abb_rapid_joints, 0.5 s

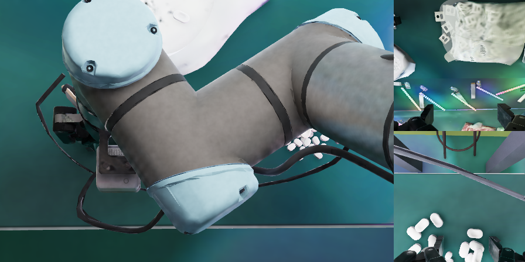R joints 125 -76 126 -140 -90 34, 297 62 8, 0 -1 -100, -1 100 -1, 66. L joints 72 -126 112 -102 -82 -17, 371 362 418, 47 0 -88, -1 100 0, 87. Camera 96 41 790, 27 -8 -96, 0 -100 9
T_ROB_R: MoveAbsJ [124.6,-75.5,126.1,-140.2,-90.3,34.1], vmax, fine, tool0;
T_ROB_R: g_MoveTo 66.4;
T_ROB_L: MoveAbsJ [72.0,-126.5,112.0,-102.2,-81.9,-16.6], vmax, fine, tool0;
T_ROB_L: g_MoveTo 87.2;

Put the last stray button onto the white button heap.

T_ROB_R: MoveAbsJ [123.9,-75.5,125.9,-140.2,-90.3,33.4], vmax, fine, tool0;
T_ROB_R: g_MoveTo 66.3;
T_ROB_L: g_MoveTo 87.3;
